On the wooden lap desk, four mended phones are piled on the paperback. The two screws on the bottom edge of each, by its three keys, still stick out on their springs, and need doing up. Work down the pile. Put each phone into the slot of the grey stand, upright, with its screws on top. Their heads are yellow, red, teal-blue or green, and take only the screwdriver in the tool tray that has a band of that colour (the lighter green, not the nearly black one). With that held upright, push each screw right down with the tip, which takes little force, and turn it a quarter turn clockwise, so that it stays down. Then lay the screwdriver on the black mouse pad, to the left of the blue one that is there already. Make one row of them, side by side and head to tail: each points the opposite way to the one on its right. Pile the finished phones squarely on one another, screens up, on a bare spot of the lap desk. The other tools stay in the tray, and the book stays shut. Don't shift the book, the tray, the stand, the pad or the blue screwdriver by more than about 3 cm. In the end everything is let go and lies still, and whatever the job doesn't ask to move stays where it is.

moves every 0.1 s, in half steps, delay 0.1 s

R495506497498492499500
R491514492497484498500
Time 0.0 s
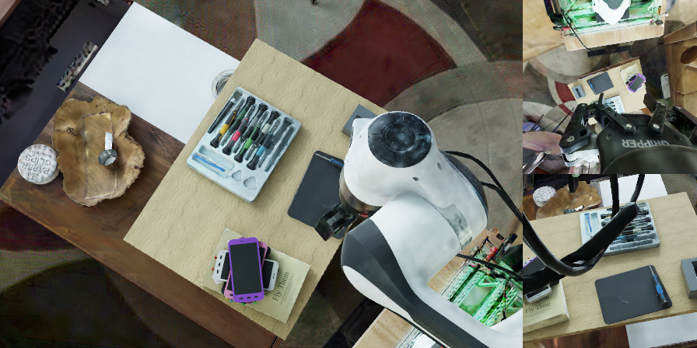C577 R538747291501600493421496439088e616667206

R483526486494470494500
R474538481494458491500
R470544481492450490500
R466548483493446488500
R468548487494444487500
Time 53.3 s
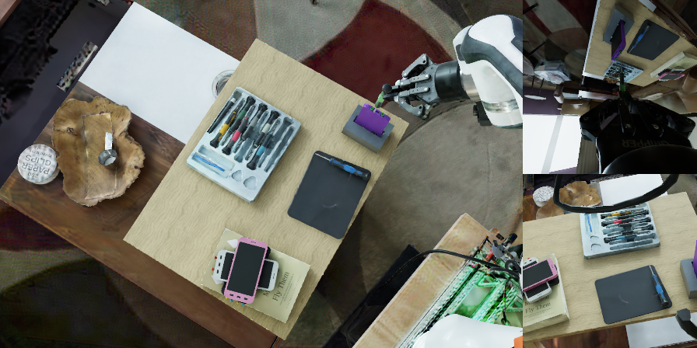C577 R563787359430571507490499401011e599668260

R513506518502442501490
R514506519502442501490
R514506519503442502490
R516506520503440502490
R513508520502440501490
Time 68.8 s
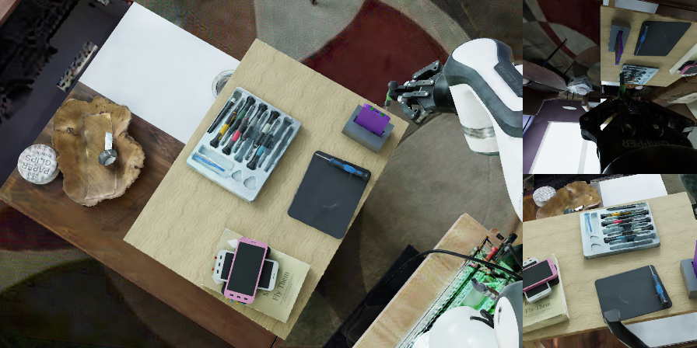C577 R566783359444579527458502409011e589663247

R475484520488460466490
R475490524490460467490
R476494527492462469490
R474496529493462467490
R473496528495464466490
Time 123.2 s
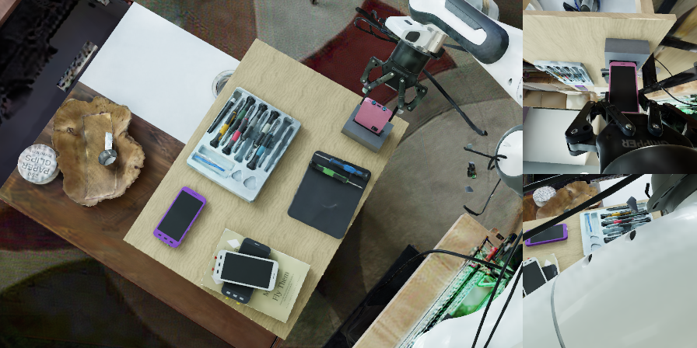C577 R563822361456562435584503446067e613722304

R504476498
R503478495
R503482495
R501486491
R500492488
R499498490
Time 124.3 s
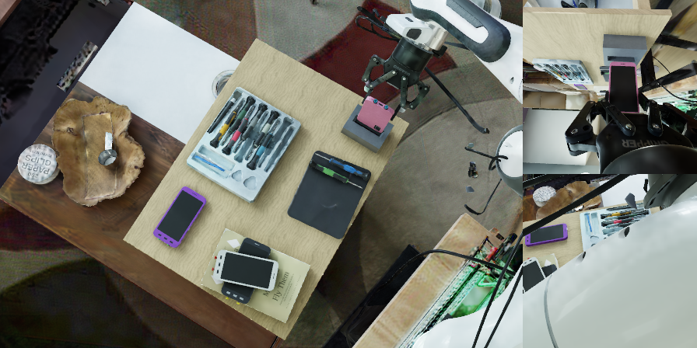C577 R564819361457562434584501446067e613720304

hold
R499504502
R499510502499502502490
R499512502
R498516503
R496520502
R495524504
R494528506
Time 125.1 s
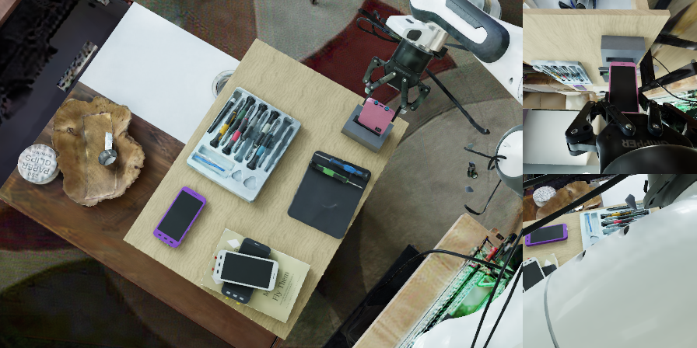C577 R564820360458561433584500446067e613720304

R493532507
R494532510
R494526513
R495522516
R495522516
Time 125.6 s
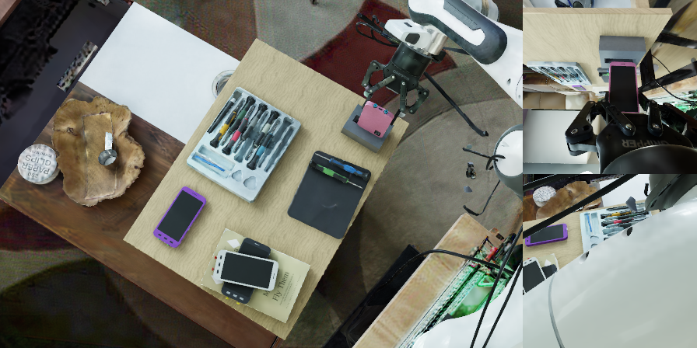C577 R564822359458560432584499446067e613721304

R495522516
R495522516
R495522516
R496522514
R497522512
R498522511
R496522510
R498518506
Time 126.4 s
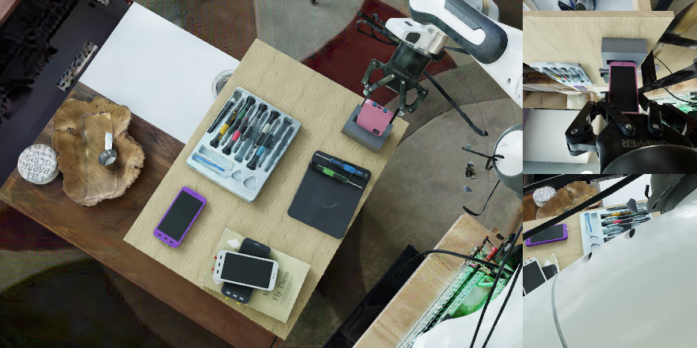C577 R564824360456560433584500445067e613722305

R502506501
R503496499
R504490500
R503488499
R503488499
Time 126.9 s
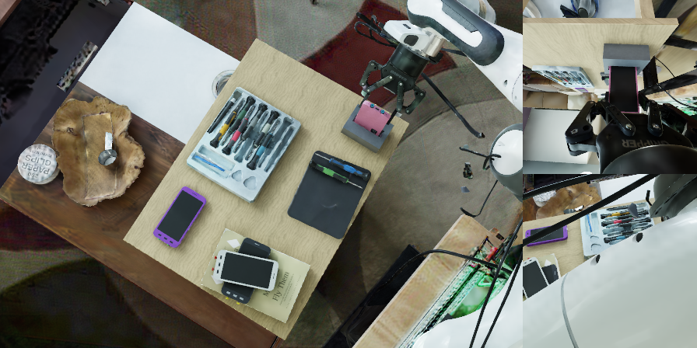C577 R563827361456561434583501445067e613725305

R503488499
R503488499
R503488499
R504490498
R504494498
R505496496
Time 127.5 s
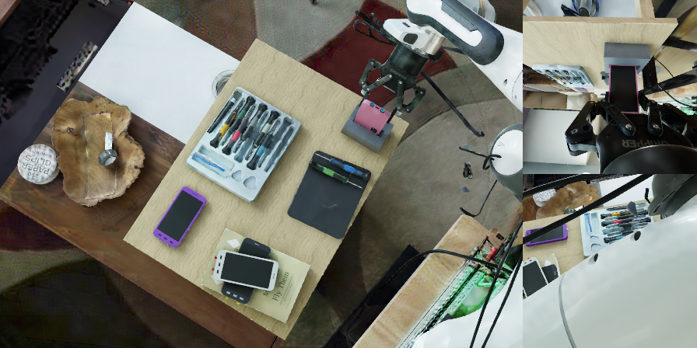C577 R563825362456561434584502446067e613724305

R505500496
R505502496
R503502495
R503502495
R503502495
R503502495
R502502497
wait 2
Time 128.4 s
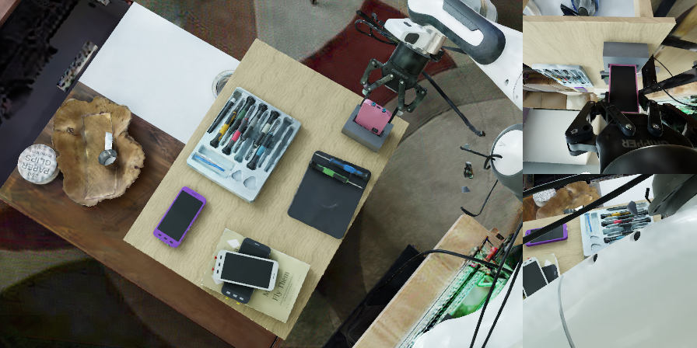C577 R564825361456561434584501446067e613724305

R499510497
R498516499
R497520498
R494524501
R493528503
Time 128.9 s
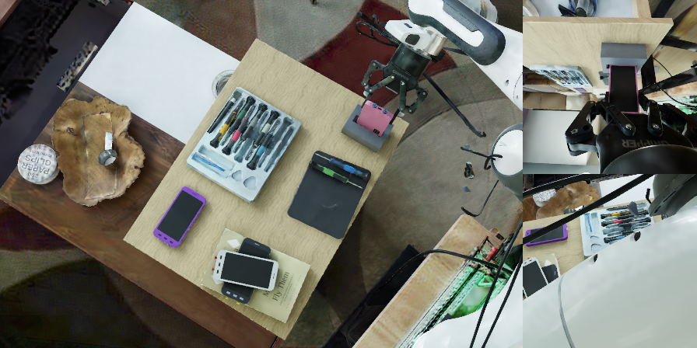C577 R564826361457561433584501446067e613724305

R493532503
R493536503
R493538503
R495536504
R495532504
R497528505
R497528505
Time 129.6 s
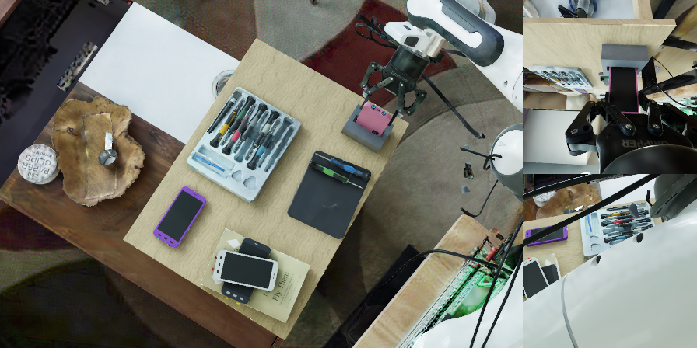C577 R564827361457561434584501446067e613725305

R497528505
R497524505
R497516505
R497504505
R496500507
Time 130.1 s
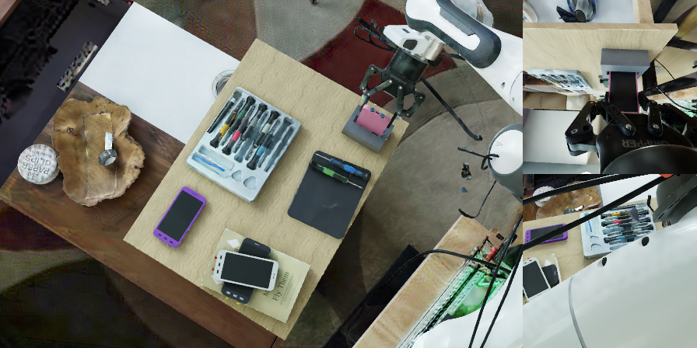C577 R564830360456560433584501446067e613727306

R496502507
R497502505
R498502503
hold
R501502503500500500521
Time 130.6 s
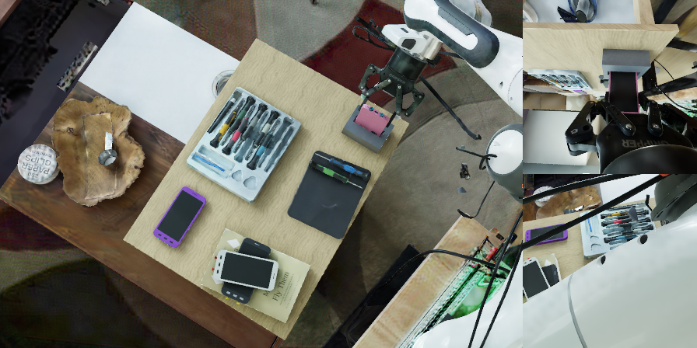C577 R564830361457561433584501446067e612727306

R501502503500500500521
R501502503500500500521
R499498502500500500513
R498496499
R500494500
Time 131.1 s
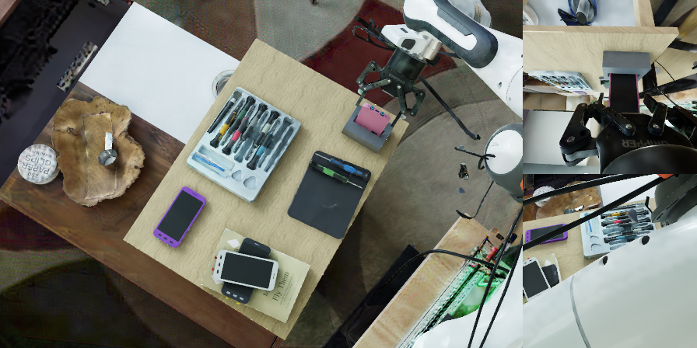C577 R564831361457561434584501446088e612728306

R501492498
R499494497
R499494497
R499494497
R499494497
R499494497
R508480510
R517466522
R527444536
R535428546
R530434543
R524448537
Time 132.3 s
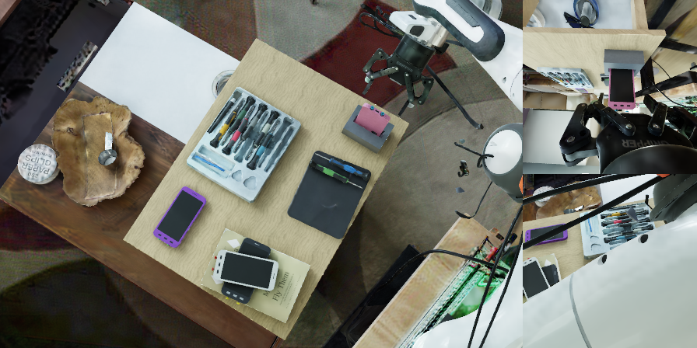C577 R567823366457562434584501446088e611728306

R512474522
R504496509
R499510502
R498512499494502501500
R501510498496502500500
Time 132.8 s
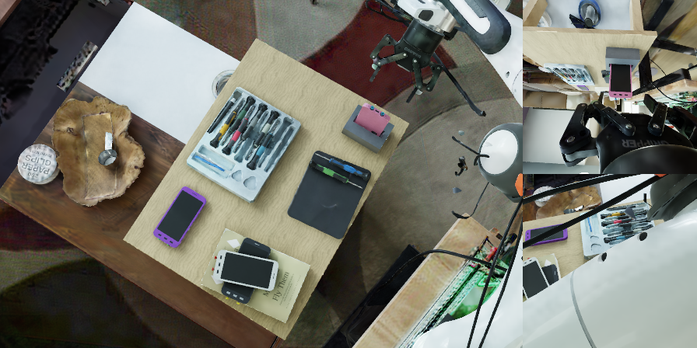C577 R569817370457562435585502447088e610729307

R503508499
R502504501
hold
hold
hold
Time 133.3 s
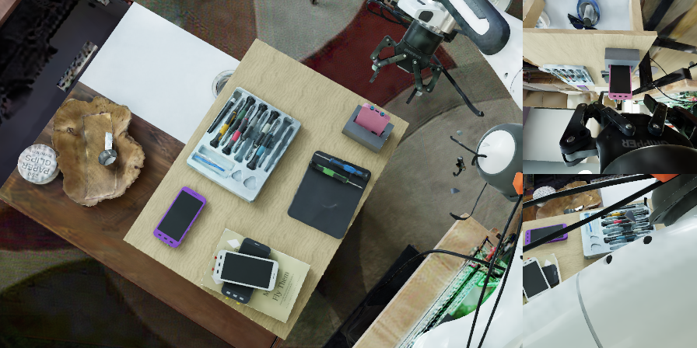C577 R570818370457561434584501446088e610731307

hold
hold
hold
hold
R495480497504500498460
R489462495508500495460
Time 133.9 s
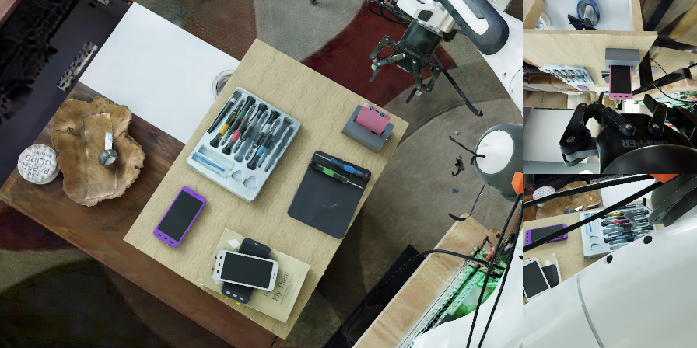C577 R569818370457561434584501446087e609731307

R465452487520500487460
R445448479533500478460
R432456461542500472460
R432466442545498467463
R439484428547498464473
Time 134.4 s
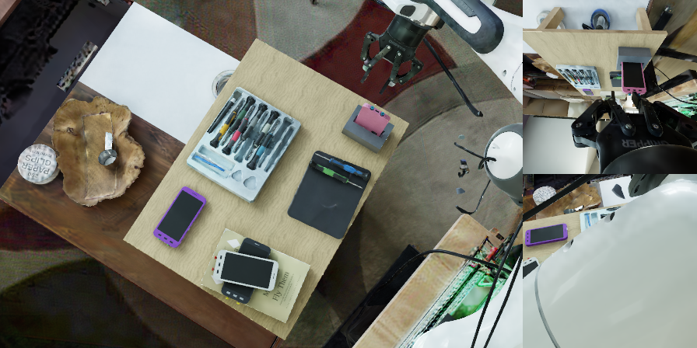C577 R559812373461574445584503446038e608716304

R445498422547500464483
R451510421547500464494
R454514423547502464500
R453518429550502463500
R452518434551502464500
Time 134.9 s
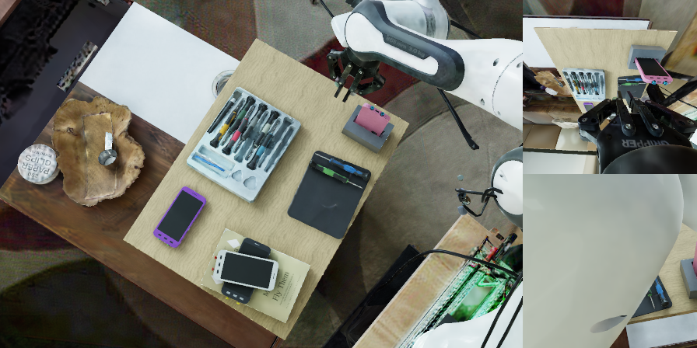C577 R542811367478592468585502447017e600693292

R450520437551502464500
R453520439550502466500
R455522445551502469500
R452522448550502470500
R450524452552504471500
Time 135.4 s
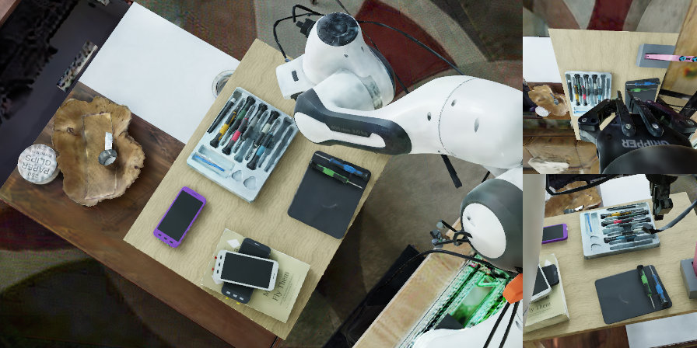C577 R527816359499600497586499448017e585683283

R446526454551504473500
R442528453548502476500
R439532454547502478500
R461524465532502487500
R462534466530502486500
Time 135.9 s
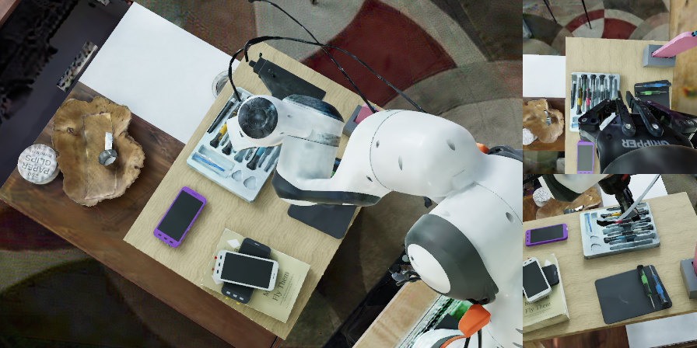C577 R513822352519594529585499448017e568683277

R464542470531504482500
R472540477526504486500
R460552474527502484500
R458560476528502482500
R462562478527502484500
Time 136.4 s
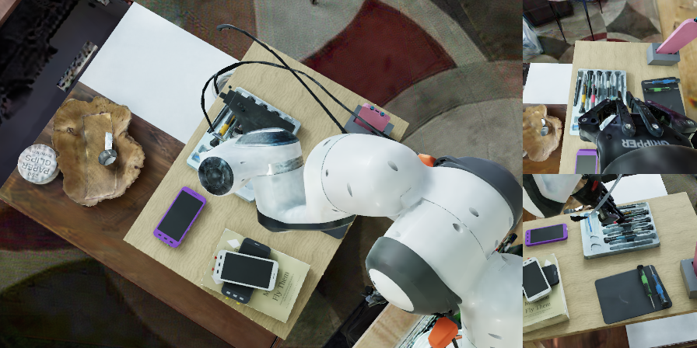C577 R504827347529584546585500448017e556687275

R465568480521502485500
R476566485516502489500
R487560491513502491500e446552496
R494554494509502494500e456544495
R499544494508500495500
